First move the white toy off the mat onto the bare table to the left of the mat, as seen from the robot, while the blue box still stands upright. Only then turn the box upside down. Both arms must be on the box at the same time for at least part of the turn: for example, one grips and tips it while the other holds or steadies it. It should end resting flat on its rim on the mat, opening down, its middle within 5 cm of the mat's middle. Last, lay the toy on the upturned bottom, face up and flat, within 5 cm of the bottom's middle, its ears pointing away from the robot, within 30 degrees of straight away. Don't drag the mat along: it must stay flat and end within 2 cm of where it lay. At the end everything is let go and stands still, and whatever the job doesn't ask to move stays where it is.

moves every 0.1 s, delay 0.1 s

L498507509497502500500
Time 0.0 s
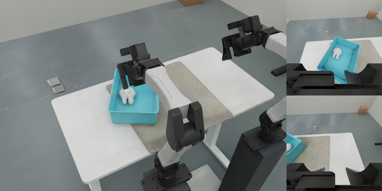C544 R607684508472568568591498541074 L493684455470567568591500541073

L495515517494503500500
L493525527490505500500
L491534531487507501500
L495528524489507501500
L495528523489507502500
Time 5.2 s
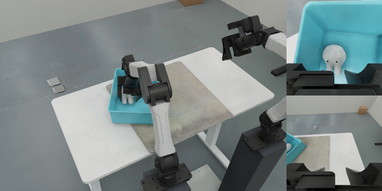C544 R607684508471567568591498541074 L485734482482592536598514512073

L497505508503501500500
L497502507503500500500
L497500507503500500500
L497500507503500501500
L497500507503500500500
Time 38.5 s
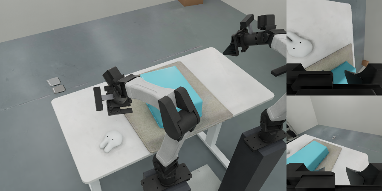C544 R604678514428543554560500580074 L485707452478585548480448583075

L491504480488486498500
L492503484490489498500
L493504487491490498500
L494505488491490498500
L494505490491490498500
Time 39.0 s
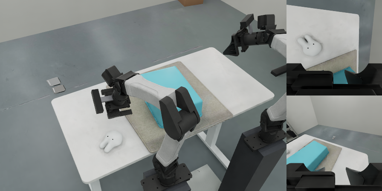C544 R604678515428543554560500580074 L482707446472589535469457585075

L494506490491491497500
L494507491491491497500
L495507492492492497500
L497507494494494497500
L499507497495496497500
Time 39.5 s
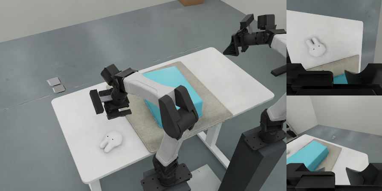C544 R604678515428543554560500580074 L480706443470592526462463585075

L499507499496498498500
L499506500497498498500
L500506501498499498500
L500505501
L501503501
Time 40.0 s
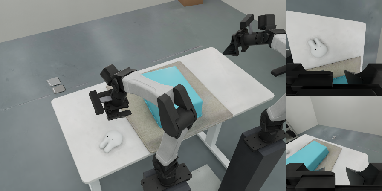C544 R604678515428543554560500580074 L479708442470593522458466585075

hold
hold
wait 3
L494504488495495500500
L488509475491489500500
L483513464487484500500
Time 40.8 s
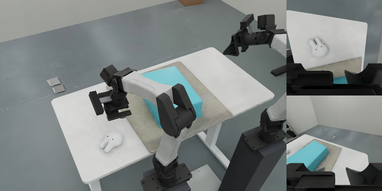C544 R604678515428543554560500580074 L479708441470593520457468584075

L481515459484481500500
L482516459482481500500
L483516461482481500500
L483516464482480500500
L483516466483480501500
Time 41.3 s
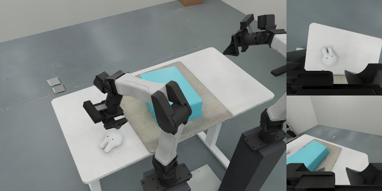C544 R604678515428543554560500580074 L472714428470595495438484577075

L484521473483480501500
L486526477483480501500
L487532484486483502500
L488532489489487502500
L491525493493491503500
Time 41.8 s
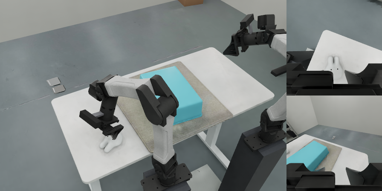C544 R604678515428543554560500580074 L467724421475592469423501563075

L493523494497495503500
L495521494499497503500
L497521493500498502500
L496520493
L496518494
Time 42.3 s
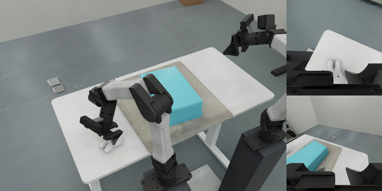C544 R604678515428543554560500580074 L466731419476590463419502559075

L497516495
L498515495
L498515495
L498515494
L499513494
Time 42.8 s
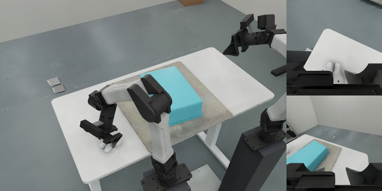C544 R604678515428543554560500580074 L465735418475590464418501558075

L499510495
L500507495
L500507495
L501506495
L501506495
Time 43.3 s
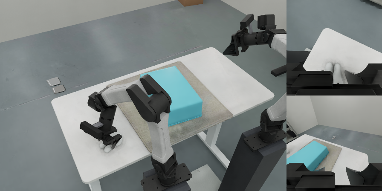C544 R604678515428543554560500580074 L464737418475590464418500557075

L501505495
L500503497
L500502499
hold
hold
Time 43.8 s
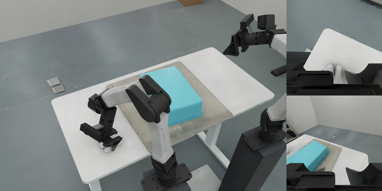C544 R604678515428543554560500580074 L464738416475590463418501558075

hold
hold
L501500500500500500493
L501499500500500500493
L501499500500500500487
L500499500500500500487
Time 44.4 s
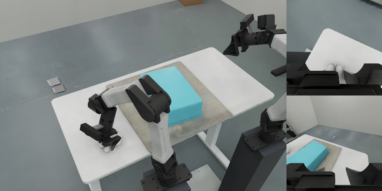C544 R604678515428543554560500580074 L464738416475590463418501558064

L500499500500500500487
L500498500500500500487
L500498500500500500493
L500498500500500500487
L505486499500501500487
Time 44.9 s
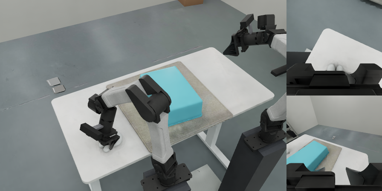C544 R604678515428543554560500580074 L464738416475590463418501558050

L509473498500501500493
L513458502500509501493
L513445509501517502493
L513440516502524502490
L514442516501526501490
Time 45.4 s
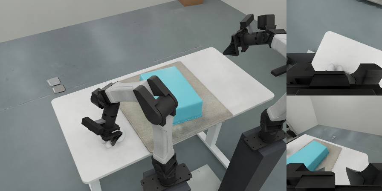C544 R604678515428543554560500580074 L468728417472590466424501565049

L517447516499527499490
L519452516498528498490
L522457520498528498490
L524461523499528499490
L527467527499528499490
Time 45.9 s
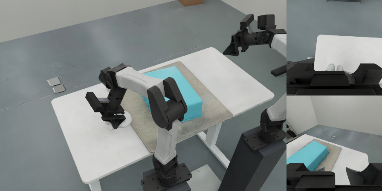C544 R604678515428543554560500580074 L473710426461589477450500587049

L528471530500527499490
L520479520501519499490
L520485522501518498490
L523489526500519498490
L520490524501516498490
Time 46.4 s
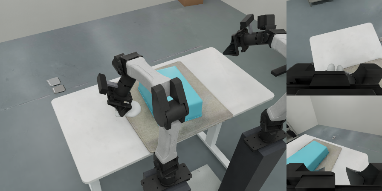C544 R604678515428543554560500580074 L481703435455589489478501597049

L524493531501519498490
L525497531501519497490
L522498530501517498490
L526497534502518498490
L527496537503519498490
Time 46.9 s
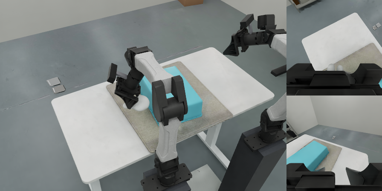C544 R604678515428543554560500580074 L490702445455589497501504600049

L523496534504517498490
L526496537504518498490
L527497538503519498490
L524496535503517498490
L528497537504519498490
